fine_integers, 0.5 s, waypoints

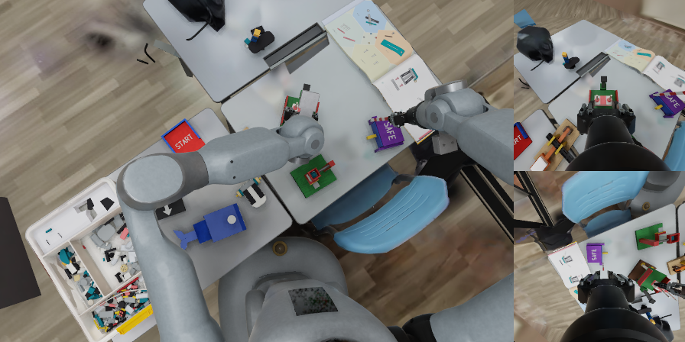R 513 -332 194, 25 4 -97, -16 99 0, 23. L 575 -79 140, 47 -15 -87, -31 -95 0, 51. Camera 257 85 1165, 14 -2 -99, -10 -100 0
51264,-33175,19359,-2321,28759,271,2288,57524,-7875,13997,29282,-4607,7770,5118

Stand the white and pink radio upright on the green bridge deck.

51514,-33192,18714,-2325,28764,271,2312,57441,-8127,13366,29253,-4634,7779,1066
